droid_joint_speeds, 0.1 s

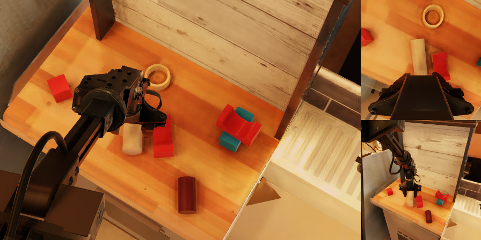R joints 21 22 20 4 42 -10, 311 124 68, 6 6 -100, 47 -88 -2, 38. Camera 98 -105 844, 31 21 -93, 56 -83 0

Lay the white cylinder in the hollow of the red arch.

[0.02, 0.05, 0.02, -0.04, -0.02, 0.00, 0.34]
